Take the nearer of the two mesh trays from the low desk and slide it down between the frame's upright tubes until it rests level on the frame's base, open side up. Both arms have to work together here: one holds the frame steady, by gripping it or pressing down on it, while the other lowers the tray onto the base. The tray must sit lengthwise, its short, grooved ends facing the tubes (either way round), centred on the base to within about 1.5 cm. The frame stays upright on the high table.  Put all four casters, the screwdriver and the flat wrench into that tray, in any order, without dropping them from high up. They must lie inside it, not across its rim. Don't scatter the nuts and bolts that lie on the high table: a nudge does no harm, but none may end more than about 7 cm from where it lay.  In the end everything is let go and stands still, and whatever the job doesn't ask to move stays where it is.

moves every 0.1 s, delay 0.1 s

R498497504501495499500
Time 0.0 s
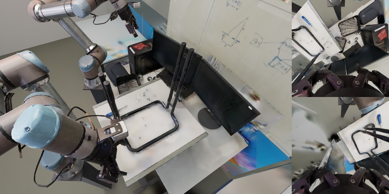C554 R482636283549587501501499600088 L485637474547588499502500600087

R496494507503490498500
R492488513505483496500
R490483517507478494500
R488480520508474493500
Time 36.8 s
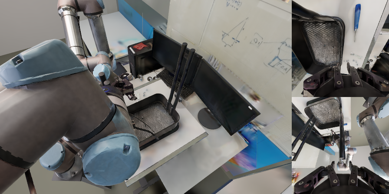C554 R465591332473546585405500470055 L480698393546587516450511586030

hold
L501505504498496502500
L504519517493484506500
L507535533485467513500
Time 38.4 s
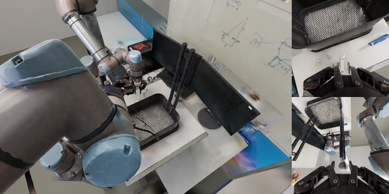C554 R466591332474545585405500470055 L483722420502599488401500487030

L500502502
L500502501
hold
hold
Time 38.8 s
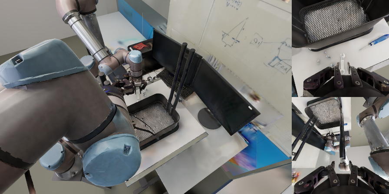C554 R466591332474545585405500470055 L483722420501599488401500487030

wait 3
L500508499
L501527496
L500545495
L499550495
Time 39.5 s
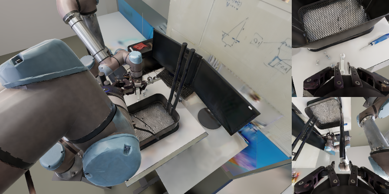C554 R466591332474545585405500470055 L483726419501599488401500487030

L499540496
L498527498
L499515499
L499507500
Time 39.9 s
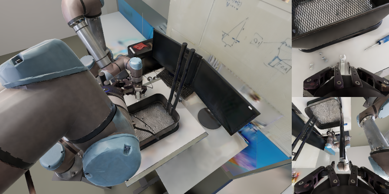C554 R466591332474545585405500470055 L483735419501599488401500487030

L500503500
hold
hold
hold
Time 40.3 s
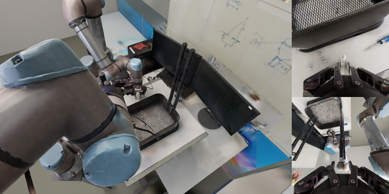C554 R466591332473546585405500470055 L483736419501599488401500487030

hold
hold
L500500500
hold
L500501500
hold
hold
L500502500
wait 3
L500501500
hold
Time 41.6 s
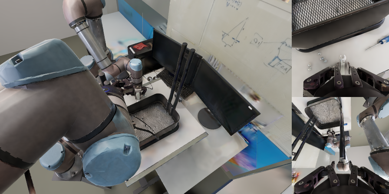C554 R466591332473546585405500470055 L483737419501599488401500487030

L500501500
hold
L500501500
hold
L500501500
L500501500
L500502500
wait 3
L500501500
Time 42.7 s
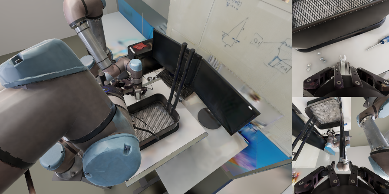C554 R466591332473546585405500470055 L483737419501599488401500487030

hold
L500501500
hold
L500502500
L500500500
hold
L500499500
L499498501
hold
L500498500
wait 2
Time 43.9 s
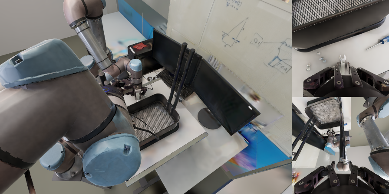C554 R466591332473545585405500470055 L483737419501599489401499487030

L501499499
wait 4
L500500500500500500470
L500500500500500500470
L500500500500500500470
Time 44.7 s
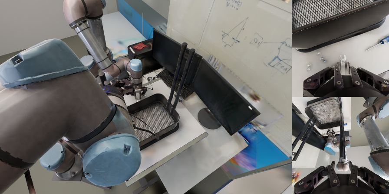C554 R466591332473546585405500470055 L483737419501599488401500487030

hold
L500500500500500500483
L500500500500500500486
L500500500500500500486
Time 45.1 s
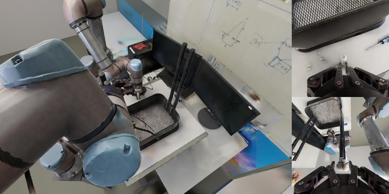C554 R466591332473546585405500470055 L483737419501599488401500487014

L500500500500500500486
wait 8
L500486501
L500473501
L499452502
L499436503
L500428491500502500490
L501426480500503500490
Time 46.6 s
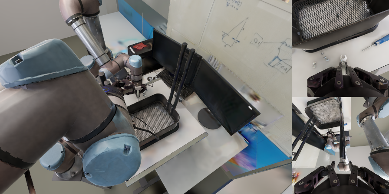C554 R466591332473546585405500470055 L483725419501599488401500487014

L502431462500505500490
L503436448500505500490
L504441438500505500490
L504444433500505500490
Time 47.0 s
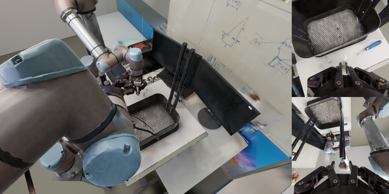C554 R466591332473546585405500470055 L484709409501599488400500491014

L504445430500505500490
L504447428500506500490
L504448428500506500490
L504449429500506500490
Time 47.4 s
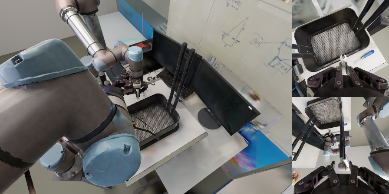C554 R466591332473545585405500470055 L485696392501599488400500496014

L504455437500505500490
L504461445500504500490
L502473461
L501483475
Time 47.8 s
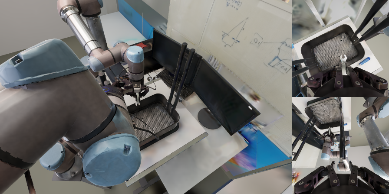C554 R466591332473546585405500470055 L486685377500599488400500500014

L501491486
L500496493
L500499497
hold
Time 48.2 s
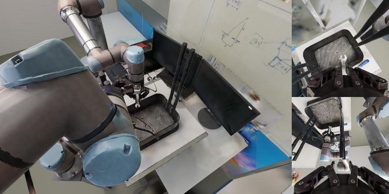C554 R466591332473546585405500470055 L487682374500599488400500500014

hold
hold
L500501501
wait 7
L501510497
L500536488
L498572478
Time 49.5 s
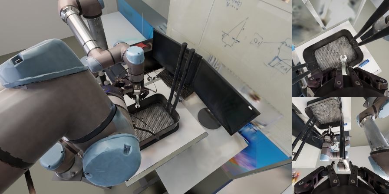C554 R466591332473545585405500470055 L487684373500599488400500500014

L493606472
L487626473
L487603480
L483597487
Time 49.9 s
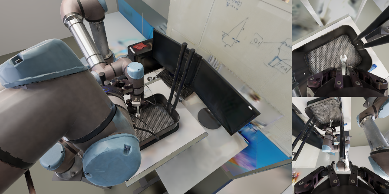C554 R466591332473545585405500470055 L485708367500599488400500500014

L484575493
L488553496
L492533498
L495518499
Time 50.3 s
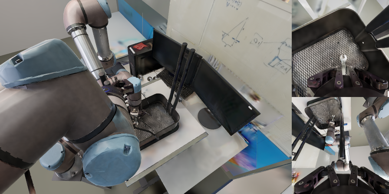C554 R466591332473545585405500470055 L482725365500599488400500500014

L497509500
L498505500
L499503500
hold
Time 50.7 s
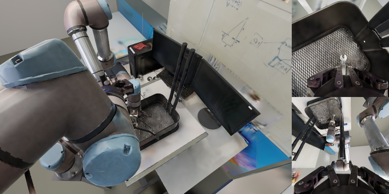C554 R466591332473545585405500470055 L482727365500599488400500500014

hold
hold
hold
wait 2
L500499500500500500514
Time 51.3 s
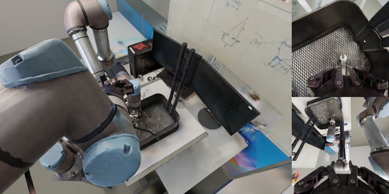C554 R466591332473545585405500470055 L482727365500599488400500500014

L500499500500500500509
L500499499500500500509
L500499499500500500509
L500484500
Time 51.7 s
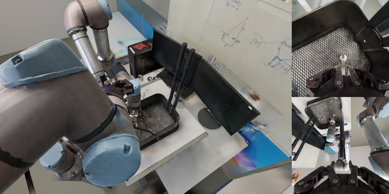C554 R466591332473545585405500470055 L481727365500599488400500500024

L500469501
L500448510
L501432518
L489427529502505500500
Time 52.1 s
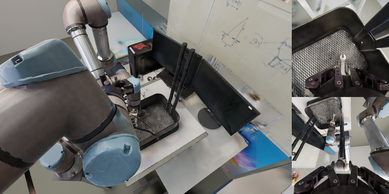C554 R466591332473545585405500470055 L481719366500599488400500500023

L477426538503509499500
L463430543506514499521
L467449535505512499521
L459452536506515499521
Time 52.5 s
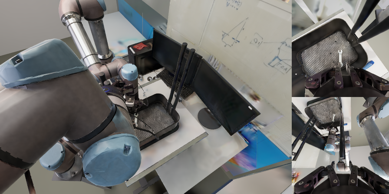C554 R466591332473545585405500470055 L476701375500600491400501508023

L454455537507517499521
L448451540507519499508
L449454539507519499500
L453457536507517499500
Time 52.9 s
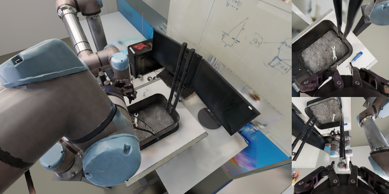C554 R466591332473545585405500470055 L465690383500600497402501522044

L466470527505512499500
L478481518503508499500
L488489510502504500500
L495495505
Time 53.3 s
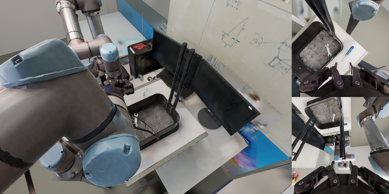C554 R466591332473545585405500470055 L457683389500600501405500531044

L498498502
hold
hold
L495512495501505499500
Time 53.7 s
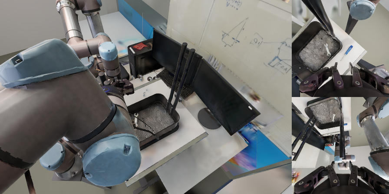C554 R466591332473545585405500470055 L457683390500600501405500532044

L482543486506518496500
L464582478511534492500
L448613477516548489500
L455597483514542490500
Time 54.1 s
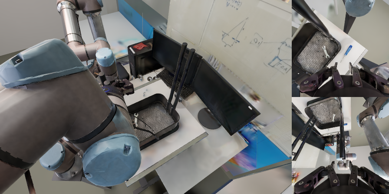C554 R466591332473545585405500470055 L451694386505600506412501548044

L453596491514544489500
L462577498512536491500
L473555501508526493500
L483536502505517496500
